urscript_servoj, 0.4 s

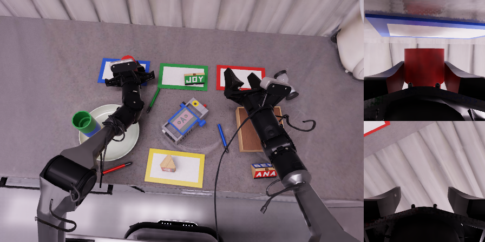R joints 11 97 -62 -24 -23 52, 503 -172 209, 94 32 -15, -20 84 50, 84. L joints -22 134 -97 -80 -34 64, 616 181 57, 90 24 -35, -25 97 1, 54. Camera 152 -26 762, 35 1 -94, 5 -100 1
servoj([0.1850, 1.6870, -1.0846, -0.4105, -0.4069, 0.9023]) # right
rq_move(4) # right
servoj([-0.3774, 2.3427, -1.6977, -1.3995, -0.5892, 1.1180]) # left
rq_move(95) # left

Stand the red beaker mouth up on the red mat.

servoj([0.2071, 1.6853, -1.0612, -0.4230, -0.4366, 0.9258]) # right
rq_move(1) # right
servoj([-0.3828, 2.3141, -1.6676, -1.3918, -0.5397, 1.0305]) # left
rq_move(218) # left
